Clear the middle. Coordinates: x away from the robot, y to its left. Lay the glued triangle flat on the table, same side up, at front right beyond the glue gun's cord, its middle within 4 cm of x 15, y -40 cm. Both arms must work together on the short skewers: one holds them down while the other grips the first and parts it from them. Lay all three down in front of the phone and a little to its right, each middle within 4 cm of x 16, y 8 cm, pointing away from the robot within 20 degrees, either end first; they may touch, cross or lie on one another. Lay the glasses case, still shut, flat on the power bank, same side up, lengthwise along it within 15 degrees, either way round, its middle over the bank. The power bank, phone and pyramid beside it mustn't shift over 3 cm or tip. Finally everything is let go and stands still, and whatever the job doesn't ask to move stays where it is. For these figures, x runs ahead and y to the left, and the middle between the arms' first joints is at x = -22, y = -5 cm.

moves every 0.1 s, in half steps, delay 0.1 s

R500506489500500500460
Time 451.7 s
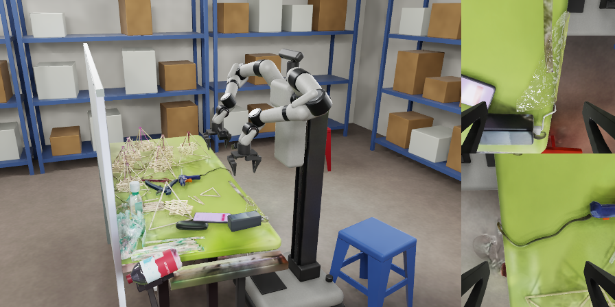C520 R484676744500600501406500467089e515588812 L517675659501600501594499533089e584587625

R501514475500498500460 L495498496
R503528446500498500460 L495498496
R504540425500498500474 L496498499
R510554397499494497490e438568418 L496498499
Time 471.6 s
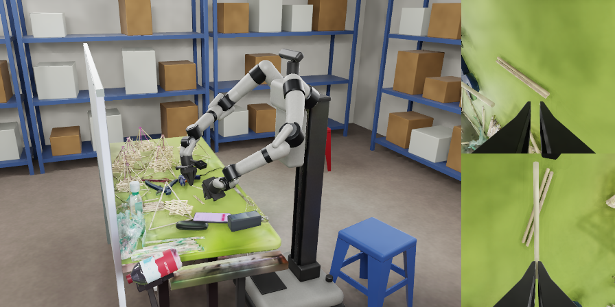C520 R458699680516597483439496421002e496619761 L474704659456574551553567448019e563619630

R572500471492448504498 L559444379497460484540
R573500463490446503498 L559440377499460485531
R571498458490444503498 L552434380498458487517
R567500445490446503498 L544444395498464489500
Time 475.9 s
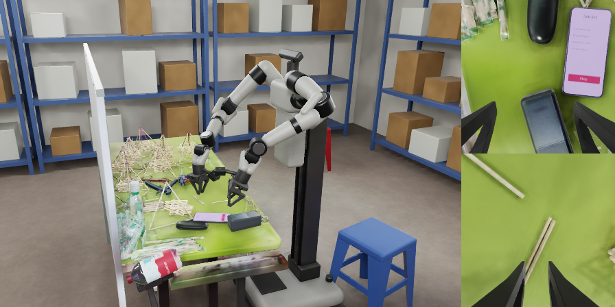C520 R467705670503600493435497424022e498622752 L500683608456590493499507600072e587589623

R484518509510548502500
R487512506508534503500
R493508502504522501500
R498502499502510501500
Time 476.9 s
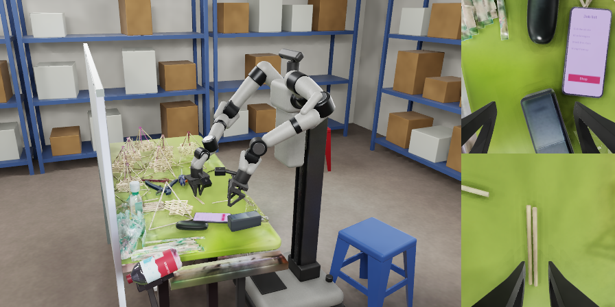C520 R464708672501600500414500449022e501625745 L500683608456590493499507600072e587589623

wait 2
R499504502
R502508501
R503508499
R507510498
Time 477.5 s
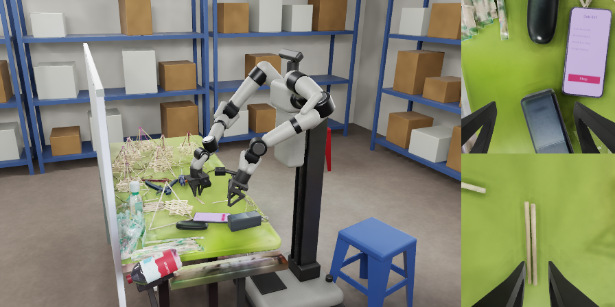C520 R463709672500600500414500449022e501625745 L500683608456590493499507600072e587589623

R507510498
R507512498
R507512498
R505510498
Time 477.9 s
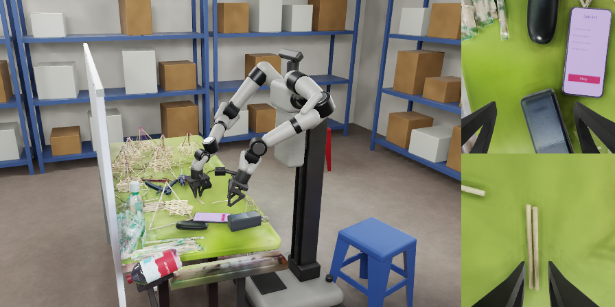C520 R464710673500600500413500450022e501626745 L500683608456590493499507600072e587589623

R505512498
R505510498
R506510496
R504510495
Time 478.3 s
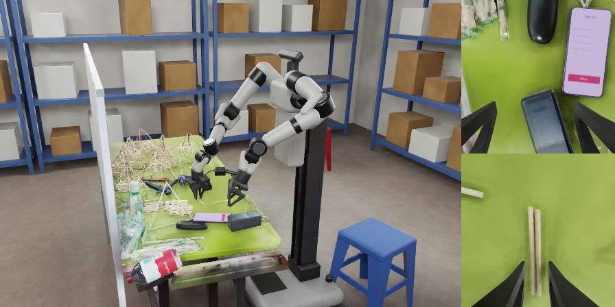C520 R464712673500600501413500450022e502626744 L500683608456590493499507600072e587589623

R504508495
R504508495
R504510495
R504508495
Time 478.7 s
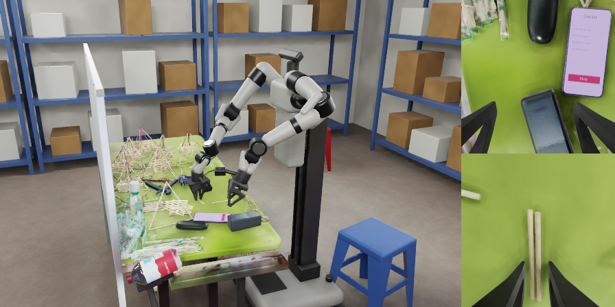C520 R464713673500600501413500450022e502627744 L500683608456590493499507600072e587589623

R500500500500500500500
hold
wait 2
R501500498500500500493
R501502498500500500493
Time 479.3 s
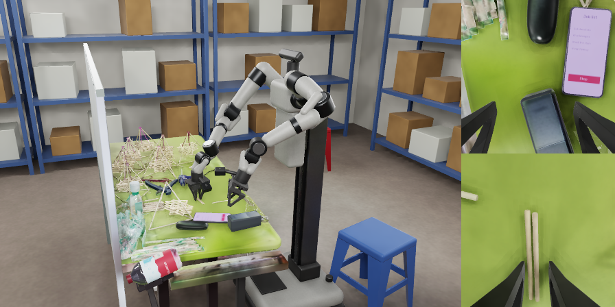C520 R464713673500600501413500450021e502627743 L500683608456590493499507600072e587589623

R501502498500500500487
R501502498500500500491
hold
hold
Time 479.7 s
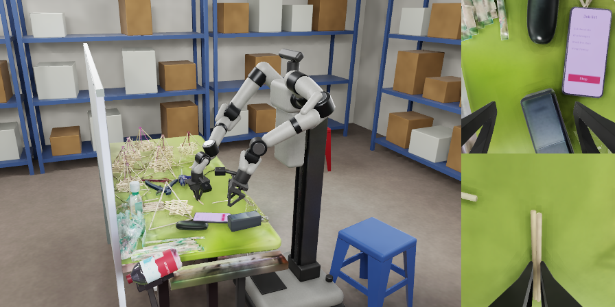C520 R464713672499600501413500450007e502627743 L500683608456590493499507600072e587589623

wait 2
R501492503500500500507
R502480501
R501460498
R496444501
